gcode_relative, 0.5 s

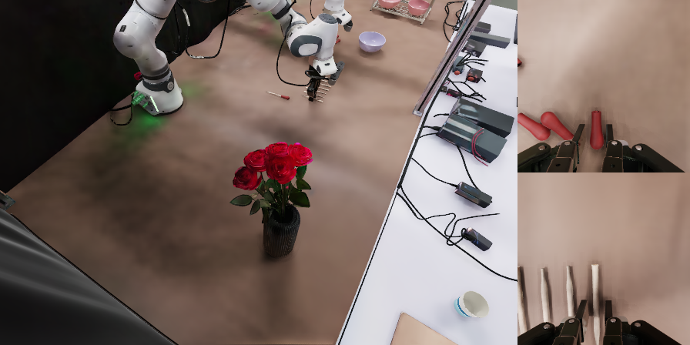R 540 -163 15, 0 0 -100, 8 -100 0, 21. L 443 193 14, 0 1 -100, 53 -85 -1, 25. Camera 847 -1140 869, -29 48 -83, 86 51 0

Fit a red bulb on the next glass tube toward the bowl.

T1 G91 G1 X0.3 Y-0.5 Z0.0 A0.0 B0.0 C0.0 S21.1
T2 G91 G1 X-0.4 Y-0.4 Z0.1 A0.0 B0.0 C0.0 S25.0
